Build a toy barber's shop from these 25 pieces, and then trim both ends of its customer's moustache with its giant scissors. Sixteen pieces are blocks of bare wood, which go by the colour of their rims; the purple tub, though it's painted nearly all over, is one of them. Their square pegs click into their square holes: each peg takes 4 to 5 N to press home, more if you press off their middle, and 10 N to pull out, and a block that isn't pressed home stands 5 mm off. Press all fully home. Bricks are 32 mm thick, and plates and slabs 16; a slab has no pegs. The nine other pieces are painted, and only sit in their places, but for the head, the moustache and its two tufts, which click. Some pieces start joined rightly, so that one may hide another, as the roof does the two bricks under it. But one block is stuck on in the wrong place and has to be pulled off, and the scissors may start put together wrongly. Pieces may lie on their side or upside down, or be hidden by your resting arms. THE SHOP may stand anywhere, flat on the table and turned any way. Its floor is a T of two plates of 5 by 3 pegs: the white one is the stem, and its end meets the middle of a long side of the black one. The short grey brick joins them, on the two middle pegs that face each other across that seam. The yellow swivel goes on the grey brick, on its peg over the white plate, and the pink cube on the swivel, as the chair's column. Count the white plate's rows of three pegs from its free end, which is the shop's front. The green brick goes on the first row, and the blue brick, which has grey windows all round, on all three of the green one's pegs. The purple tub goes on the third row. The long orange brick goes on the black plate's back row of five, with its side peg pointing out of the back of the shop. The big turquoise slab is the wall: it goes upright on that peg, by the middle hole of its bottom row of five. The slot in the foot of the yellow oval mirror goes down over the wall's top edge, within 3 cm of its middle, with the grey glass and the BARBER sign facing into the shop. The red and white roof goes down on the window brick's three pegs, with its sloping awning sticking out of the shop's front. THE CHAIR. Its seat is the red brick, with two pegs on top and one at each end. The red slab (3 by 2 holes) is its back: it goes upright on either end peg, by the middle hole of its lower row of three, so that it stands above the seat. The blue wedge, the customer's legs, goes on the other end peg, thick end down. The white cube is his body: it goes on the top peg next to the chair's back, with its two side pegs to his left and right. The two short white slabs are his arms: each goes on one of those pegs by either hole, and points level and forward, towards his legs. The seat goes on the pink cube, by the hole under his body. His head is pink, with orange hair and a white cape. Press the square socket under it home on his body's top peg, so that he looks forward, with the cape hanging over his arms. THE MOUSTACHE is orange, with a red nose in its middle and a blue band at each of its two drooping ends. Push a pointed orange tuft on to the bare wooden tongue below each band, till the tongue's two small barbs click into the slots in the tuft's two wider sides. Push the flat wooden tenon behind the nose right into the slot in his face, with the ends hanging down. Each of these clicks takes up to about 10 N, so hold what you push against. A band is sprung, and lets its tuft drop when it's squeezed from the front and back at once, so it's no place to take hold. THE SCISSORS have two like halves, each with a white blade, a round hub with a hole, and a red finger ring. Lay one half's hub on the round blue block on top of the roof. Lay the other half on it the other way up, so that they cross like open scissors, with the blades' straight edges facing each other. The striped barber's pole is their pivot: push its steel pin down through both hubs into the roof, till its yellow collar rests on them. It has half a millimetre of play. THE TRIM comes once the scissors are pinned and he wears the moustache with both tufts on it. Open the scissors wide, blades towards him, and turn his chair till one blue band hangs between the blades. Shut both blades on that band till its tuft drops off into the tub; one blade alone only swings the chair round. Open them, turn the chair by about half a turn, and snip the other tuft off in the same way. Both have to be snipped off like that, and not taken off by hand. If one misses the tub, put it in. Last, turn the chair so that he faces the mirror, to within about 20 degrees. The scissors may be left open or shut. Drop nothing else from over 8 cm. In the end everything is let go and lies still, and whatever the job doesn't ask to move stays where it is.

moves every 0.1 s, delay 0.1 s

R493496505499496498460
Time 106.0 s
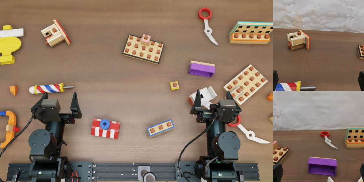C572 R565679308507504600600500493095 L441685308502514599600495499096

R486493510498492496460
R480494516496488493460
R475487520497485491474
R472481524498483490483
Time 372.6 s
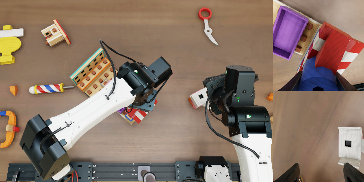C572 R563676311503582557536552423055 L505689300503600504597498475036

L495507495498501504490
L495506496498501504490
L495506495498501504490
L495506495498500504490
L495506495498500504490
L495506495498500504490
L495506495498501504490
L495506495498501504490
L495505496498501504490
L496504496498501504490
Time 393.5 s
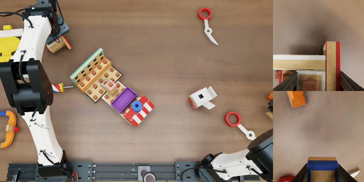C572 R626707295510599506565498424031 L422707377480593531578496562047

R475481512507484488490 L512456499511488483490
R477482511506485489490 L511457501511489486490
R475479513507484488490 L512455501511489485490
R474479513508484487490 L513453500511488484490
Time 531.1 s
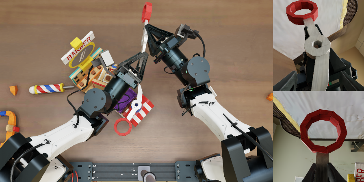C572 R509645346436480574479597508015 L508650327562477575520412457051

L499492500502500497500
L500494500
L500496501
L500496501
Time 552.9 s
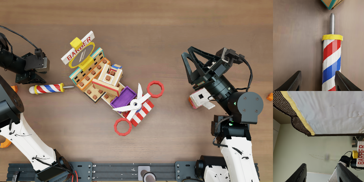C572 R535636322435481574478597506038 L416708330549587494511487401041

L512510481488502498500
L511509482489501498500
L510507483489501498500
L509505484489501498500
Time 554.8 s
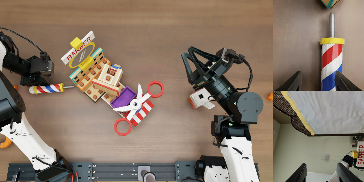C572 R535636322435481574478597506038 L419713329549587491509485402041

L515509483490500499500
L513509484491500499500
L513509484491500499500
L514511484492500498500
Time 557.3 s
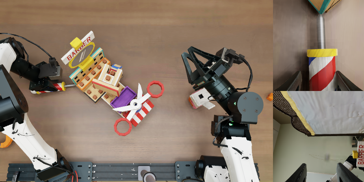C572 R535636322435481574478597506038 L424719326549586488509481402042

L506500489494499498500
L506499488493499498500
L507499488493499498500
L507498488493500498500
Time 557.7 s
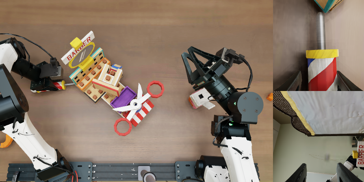C572 R535636322435481574478597506038 L424720327549587489509483402042

L507498488493500497500
L507498488493500497500
L507498488493500497500
L507498488493500498500
L508497483490499497500
L509496478487499497500
L510496476486499496500
L511495474485499496500
L510496476486500497500
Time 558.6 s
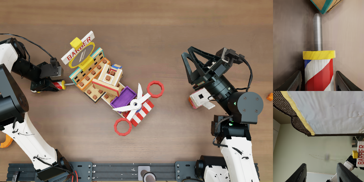C572 R535636322435481574478597506038 L425720326549586487509480402042

L509496479488500497500
L506498484491500498500
L504499487493500499500
L503499491495500499500
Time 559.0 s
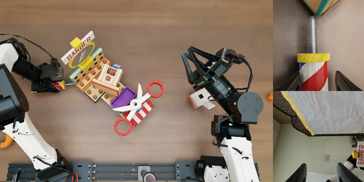C572 R535636322435481574478597506038 L425720325550585485509478403042

L502500493496500499500
L501500496498501500500
L502500495
L502499493496500499500
L503499492495500499500
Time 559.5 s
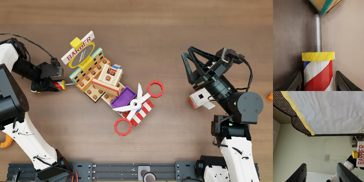C572 R535636322435481574478597506038 L425720326549586487509480402042

L503498491495500499500
L503498490495500499500
L504498490495500499500
L504498490494500498500
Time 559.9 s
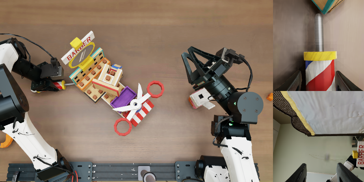C572 R535636322435481574478597506038 L425721326549586488509481402042

L504498489494500498500
L504498489494500498500
L504498489494500498500
L504498489494500498500
L504498489494500498500
L504498489494500498500
L503498491495500499500
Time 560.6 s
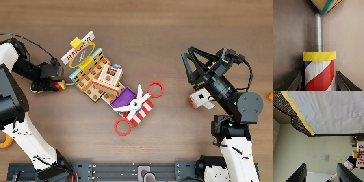C572 R535636322435481574478597506038 L425720326549586487509480402042

L502498493496500499500
L501499496
L501500498
L500500498
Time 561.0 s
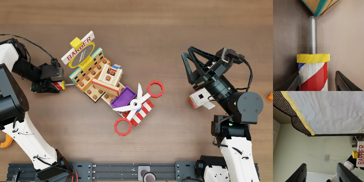C572 R535636322435481574478597506038 L426720324550585484509477403042

hold
L500499499500500501473
L500499499500500501473
L500499499500500501485
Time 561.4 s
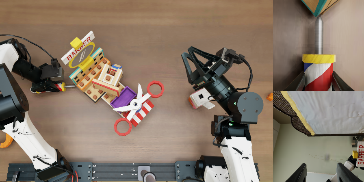C572 R535636322435481574478597506038 L426720324550585484509477403030

L500499499500500501485
L500499499500500501485
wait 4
R496500501500501499532 L501484499500500500490
R492499501501502498532 L502469499
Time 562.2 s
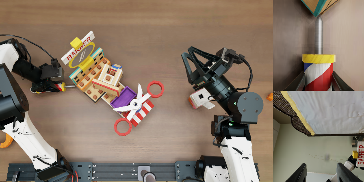C572 R535636322436481574478597506046 L426720324550585484509476403030

R491498502501503498517 L502461499499500499490
R488496501504504494500 L499450509501494497490
R486495502507506489500 L496446518503487495490
R490493501507505490500 L498456515502487495490
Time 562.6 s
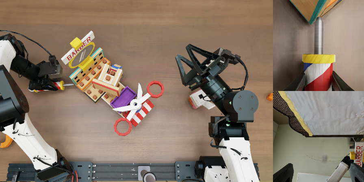C572 R532638323436483575482598507070 L426713324551584483510474404030

R488491502509506487500 L501461520502483492490
R487490503511508484500 L502465524501479489490
R480493504512507480500 L501462532503476488490
R480496506512508478500 L500461536503474487490
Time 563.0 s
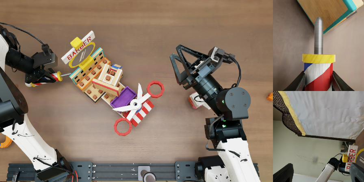C572 R528638323437486576493599512070 L426705329556582489520474406030

R483497507512509478500 L499464540505474487490
R484498507512509478500 L497467543507475488490
R489497506510508483500 L496476537507480490490
R489495506510508483500 L495472537508480490490
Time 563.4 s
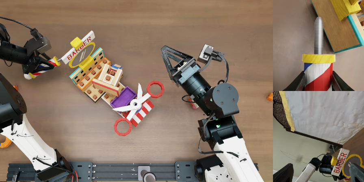C572 R520638324438491578516596524070 L426694340564576508541475412030

R487494505511508483500 L495465538509479490490
R489493504510506486500 L495466534509482491490
R488492504511507484500 L498461537510482491490
R486492504511508482500 L502456540510481490490
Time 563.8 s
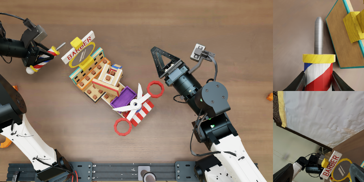C572 R515639324440493580531590530070 L427690346567572518552472419030

R480490503513507480500 L503453542510478488490
R481491503514508479500 L502451542510476487490
R483492505515509478500 L502447543511476487490
R484491504515509477500 L502446544511476487490
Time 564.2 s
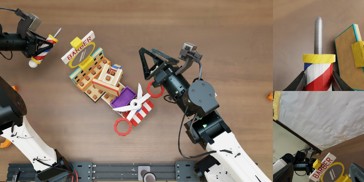C572 R509639325443496582550577538070 L427684355568565535566466434030

R484485504517509478500 L498448546511475489490
R484480503519509479500 L495449547511474491490
R483482503518508478500 L493445548512474491490
R483484503517508478500 L493441549514474491490
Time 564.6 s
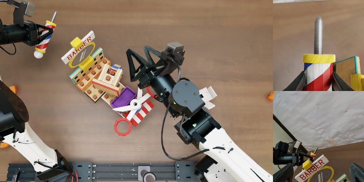C572 R502639325447497585569557545070 L428676365564558551577458452030

R485485503516508479500 L492439549515473492490
R486486502515507480500 L491437548515473492490
R488487504513506484500 L490432546516474493490
R489485506511505489500 L489427544518476494490
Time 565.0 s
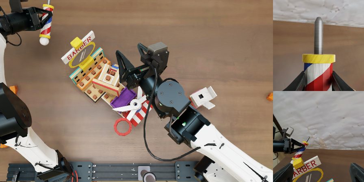C572 R497638326451498587581536547070 L429669375556553564582451469030

R493485505508504494500 L489434533518482497490
R493484504507503497500 L489431529519485499490
R492483508506502500500 L495429525518484497490
R490482514505501502500 L501425524516481494490
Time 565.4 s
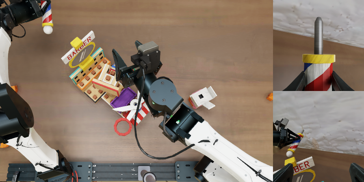C572 R495639327454499589586522545070 L428664383547549574582444485030

R492484512504500503500 L502431520516485497490
R495484506504499504500 L510433509513486494490
R498483502504499504500 L514435500510485492490
R497483500503499504500 L522438489506485489490
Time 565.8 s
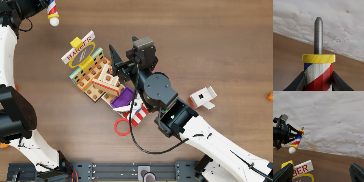C572 R493639331455498589587520544070 L432657386539547579578437499030

R497485500503499504500 L529446482502487487490
R497485500503499504500 L520457486503490490490
R497486500502499504500 L518465486500489489490
R497486500502499504500 L519471485498489488490
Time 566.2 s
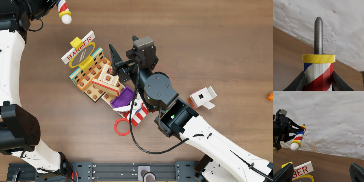C572 R493638331455497589587520544070 L442649381538547580570429509030

R497486500502499504500 L515472488500490491490
R497486500502499504500 L521467485500491490490
R497486500502499504500 L523464483500490488490
R497486500502499504500 L517465487502491490490
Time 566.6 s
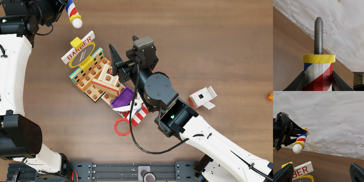C572 R493638331455497589587520544070 L449650375537553576561424523030

R497488500502499503500 L520468485500491489490
R497494500 L522472484498490488490
R498498499 L518475487498491490490
R498500499 L522475484497491488490
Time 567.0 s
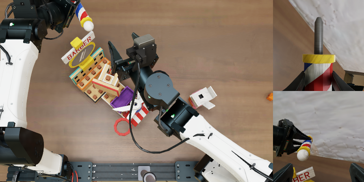C572 R492635331455494589587521545070 L459649367539558571549421538030

L523475484497490487490
L519474488499491489490
L520474489500492489490
L517475492501492489490
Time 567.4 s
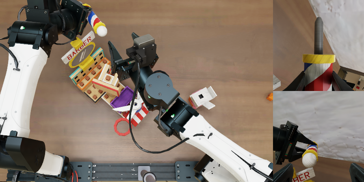C572 R492635331455494589587521545070 L468650361542564565538423551030

L516475494501493490490
L515473495503493491490
L512471497504494492490
L508468499506494493490
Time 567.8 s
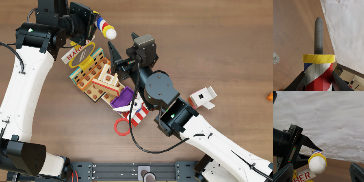C572 R492634331455494589587521545070 L474651356544567560529426561030

L506467501508494494490
L504467503509495495490
L504466504510496495490
L504467504510496496490
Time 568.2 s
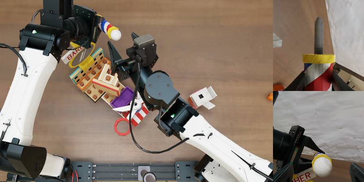C572 R492634331455494589587521545070 L477651354544568558524428565030

L505467504510496496490
L505467504510497496490
L502467505511497496490
L500466507512497497490
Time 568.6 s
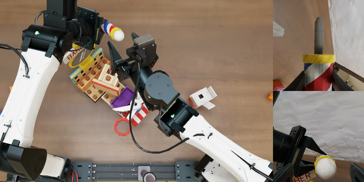C572 R492634331455494589587521545070 L479651352545569557521430568030

L499466508512498497490
L499467508512498498490
L499468509512498498490
L499467509513498498490
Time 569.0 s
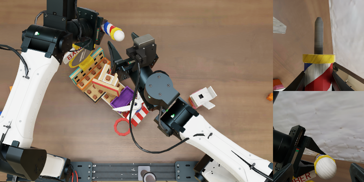C572 R492634331455494589587521545070 L479651352545569557520430569030

L499466510513499498490
L499467510513499498490
L499467510513499499490
L499467510514499499490
L499466510514499498490
L499466510514499498490
L499466510514499498490
L500500500500500500490
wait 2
L501496504
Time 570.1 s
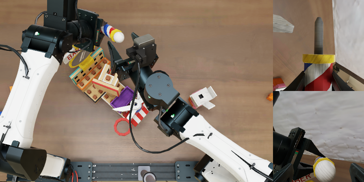C572 R492634331455494589587521545070 L479653350545571554520433571030

L501493506504500499490
L502488509507500499490
L502484512509500498490
L503482512510500498490
L502480513510500498490
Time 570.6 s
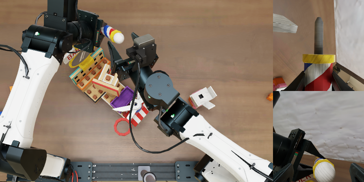C572 R492634331455494589587521545070 L479653350544571554520433572030

L502480512510500498490
L502479511510500498490
L502477511511500498490
L502476511511500498490
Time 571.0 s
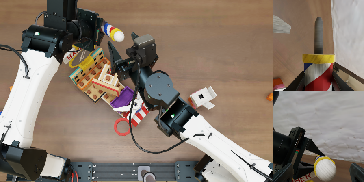C572 R492634331455494589587521545070 L479652351545570556520431570030

L501475511511500498490
L501474511512499498490
L501472511512499498490
L501471511513499498490
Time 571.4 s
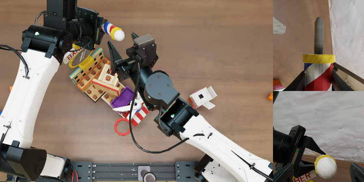C572 R492634331455494589587521545070 L479651352545569557519430569030

L500471510512499499490
L500470510513499499490
L500469510513499499490
L501467511514499498490
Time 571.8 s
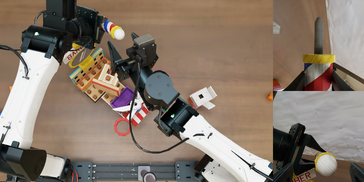C572 R492634331455494589587521545070 L479650353546567559519428567030

L501467511514499498490
L501466511514499498490
L501466510514499498490
L500466510514499498490
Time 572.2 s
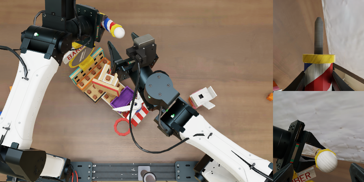C572 R492634331455494589587521545070 L479648353546565560518426565030

L500467509513499498490
L500469509512499499490
L500474507510499499490
L499477505508499500490
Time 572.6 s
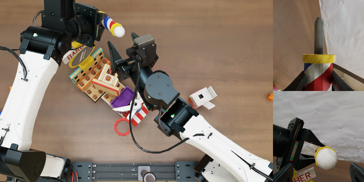C572 R492634331455494589587521545070 L480647354546564562518425564030

L499477505508500500490
L499477505508500499490
L500477506509500499490
L499477506509499500490
L499477506509499500490
L499477506509499500490
L499477506509499499490
L500477506509500499490
L500477506509500499490
L499477506509500499490
L499477506509499500490
L499477506509499500490
L499478506509499500490
L499477506509499499490
L500500500500500500490
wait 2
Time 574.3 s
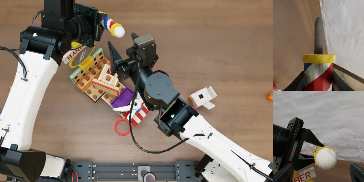C572 R492634331455494589587521545070 L479647353546565561518426565030

L500496503
L500494505503499500490
L500494505503499500490
L500494505503500500490
L500494505503500500490
L500494505503500500490
L500494505503499500490
L500492505504499500490
L500490506505499500490
L500488506506499500490
L500486507506499499490
L500484507507499499490
L500482507508499499490
L499480508509499499490
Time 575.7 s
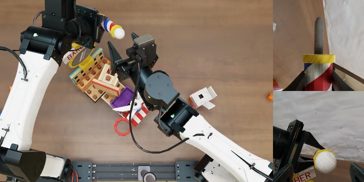C572 R492634331455494589587521545070 L479648352546566560519427566030

L499478508509499499490
L499477507509499499490
L499476507509499499490
L499476507509499499490
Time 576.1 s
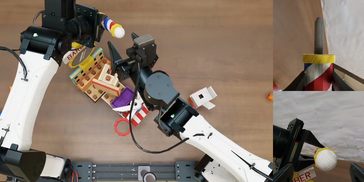C572 R492634331455494589587521545070 L479647353545565561518426565030

L499476507509500499490
L499476507509500499490
L499476506509500499490
L499477507509499499490
L499477507509499500490
L499477506509499500490
L499478506509500499490
L499477506508500499490
L500477505508500499490
L499478505508500499490
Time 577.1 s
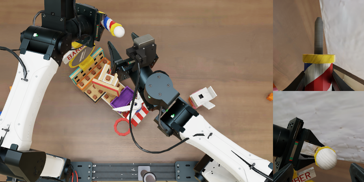C572 R492634331455494589587521545070 L479647354545564562518425564030

L499479505508500500490
L499480505508500500490
L499480505508499500490
L499480505508500500490
L499479505508500499490
L500479505508500499490
L499480505508500499490
L499480505508500499490
L499480505508500500490
L499480505508500500490
L500500500500500500490
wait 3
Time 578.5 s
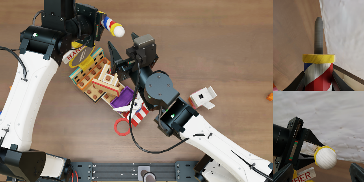C572 R492634331455494589587521545070 L479647353545564562518425564030

L500498502
L500498502
L500498502
L500498502
L500498502
L500498502
R498505507497500501500 L500498502
R497510512495500501500 L500498502
R496510512495499501500 L500498502
